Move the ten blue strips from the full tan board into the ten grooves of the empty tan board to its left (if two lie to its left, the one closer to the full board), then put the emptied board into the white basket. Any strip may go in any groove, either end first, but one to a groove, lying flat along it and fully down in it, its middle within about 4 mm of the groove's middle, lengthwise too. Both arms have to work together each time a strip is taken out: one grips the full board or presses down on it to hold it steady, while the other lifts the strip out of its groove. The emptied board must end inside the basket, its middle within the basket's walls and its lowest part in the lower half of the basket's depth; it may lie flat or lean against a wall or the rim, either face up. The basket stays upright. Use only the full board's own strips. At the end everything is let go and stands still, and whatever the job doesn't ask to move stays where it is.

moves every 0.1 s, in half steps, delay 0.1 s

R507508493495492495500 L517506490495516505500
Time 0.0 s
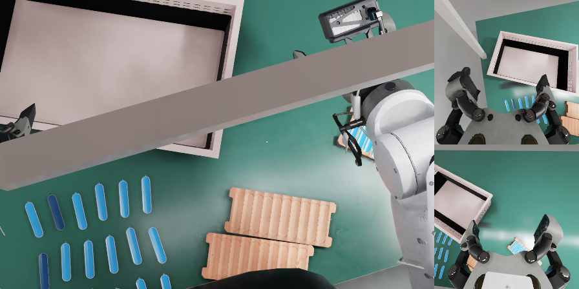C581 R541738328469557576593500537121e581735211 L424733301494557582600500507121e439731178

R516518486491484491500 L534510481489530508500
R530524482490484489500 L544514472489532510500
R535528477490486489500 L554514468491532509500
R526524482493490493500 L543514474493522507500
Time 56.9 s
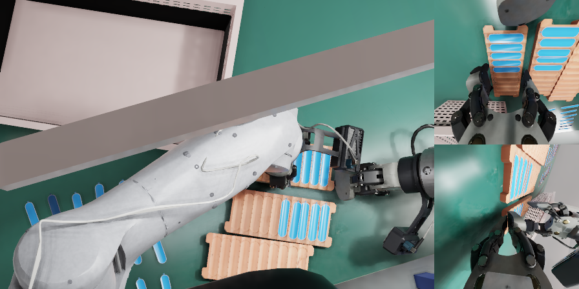C581 R548793280419558494442419496000e626700234 L531791288522598496486499401063e461699245

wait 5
L502508500
L504518499
R500502500 L503518495
R500504500 L503512495
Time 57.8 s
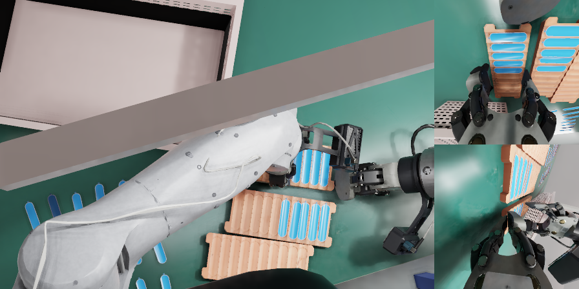C581 R548793280419558494442419496000e626700234 L531793289522598497487500401063e462699245

L502508498
L501508496
L501506496500500500488
L503504495500500500488
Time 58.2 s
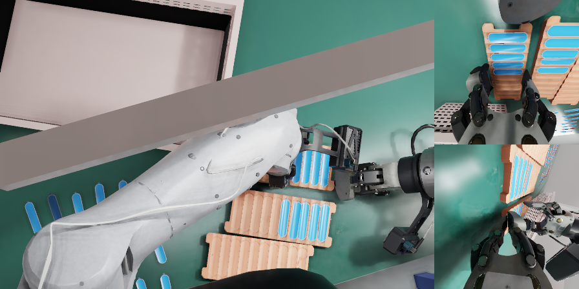C581 R548793280419558494442418496000e626700234 L531794289522598497487500401061e463699244

L503504494498500500491
L501506492498500500495
L501506492498500498495
L501504492498500498495
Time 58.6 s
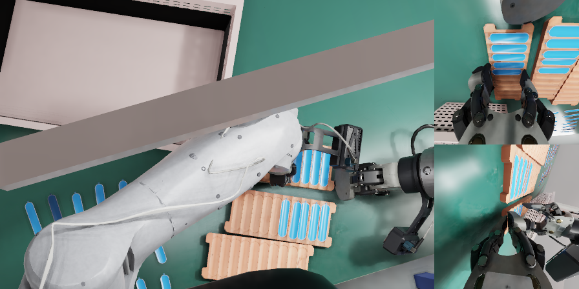C581 R548793280419558494442418496000e626700234 L531794289522598498487500401056e463699244

L499492492498500500505
L497480492
L495474477
L490474455
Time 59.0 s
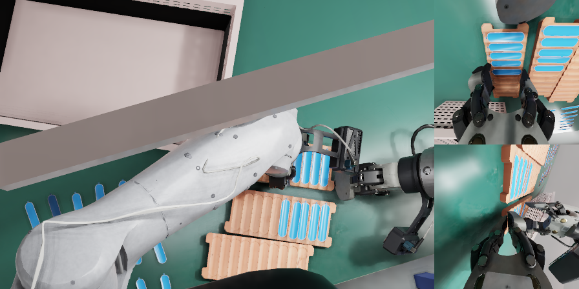C581 R548793280419558494442418496000e626700234 L531791288521598497487500401056e460700245

L489486437
L491496437498504498500
L490502445
L492502457
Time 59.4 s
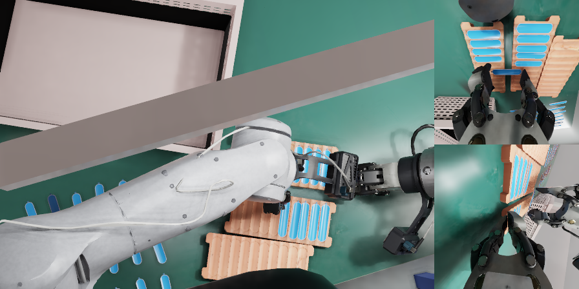C581 R548793280419558494442418496000e626700234 L528788277521598497486500401056e449702244

L493502465
L497502476
R500502500 L497506480
L497508480
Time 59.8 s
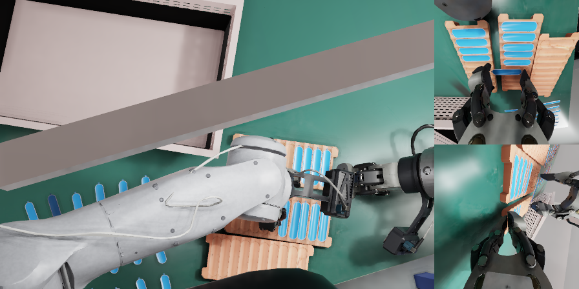C581 R548793280419558494442418496000e626700234 L527789271522598496486499401056e444703243

L497508482
R500500500 L498508484
L498508484
L496508484
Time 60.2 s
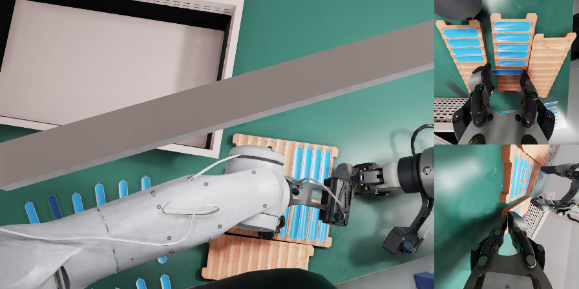C581 R548793280419558494442419496000e626700234 L526790269522598496486499401056e443704242

L496506486
L499504490
L499502494
hold
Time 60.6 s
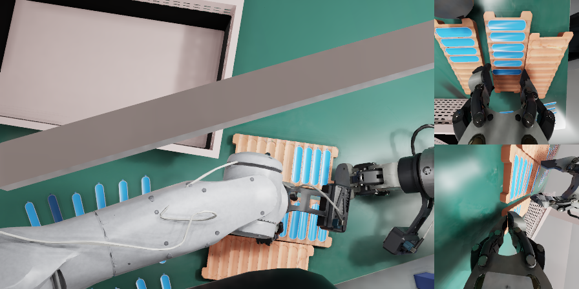C581 R548793280419558494442419496000e626700234 L526790267522598496486499401056e442705241

hold
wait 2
L500512498500502500500
L499520496
L499516496
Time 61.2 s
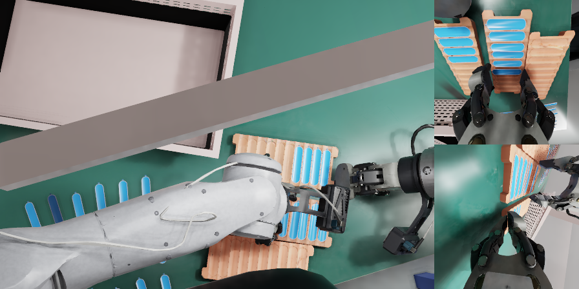C581 R548793280419558494442419496000e626700234 L525793266521598496485499401056e442705241

L501510496
L502504500500502498514
hold
L500502500500500500496
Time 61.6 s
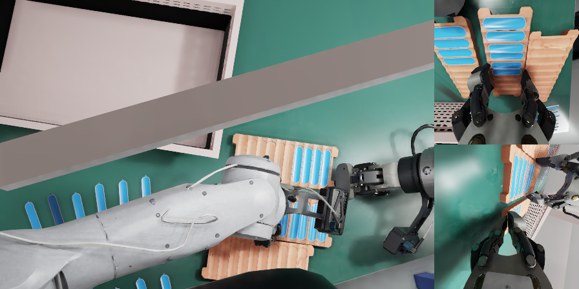C581 R548793280419558494442419496000e626700234 L526794266522597496485499401063e443706240

L500502500500500500489
hold
L500502498500500500505
L499492496500500500505
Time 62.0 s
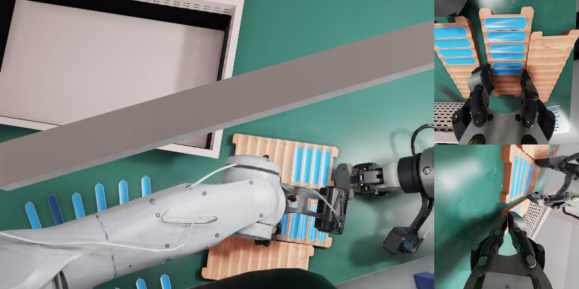C581 R548793280419558494442419496000e626700234 L526794266522597496485500401059e442706241

L500484498
L508478517
L515474536
L524476555502498498500
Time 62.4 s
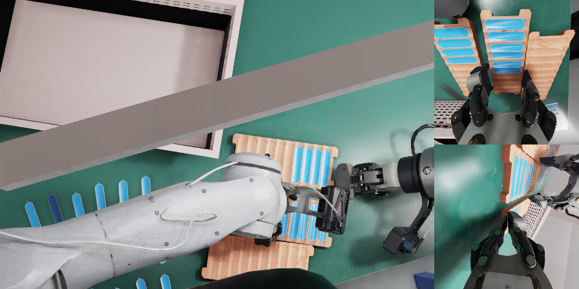C581 R548793280419558494442419496000e626700234 L526791268522598496484499401062e444704242

L529482563
L521486550
L520494542
L518502540500498498500
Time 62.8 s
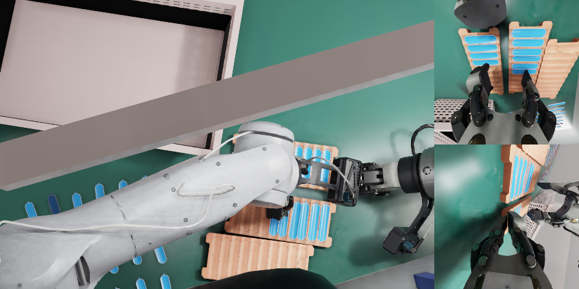C581 R548793280419558494442419496000e626700234 L530789277523597496485499401062e450702244

L515502538
L513502533
L512500525
L508498517
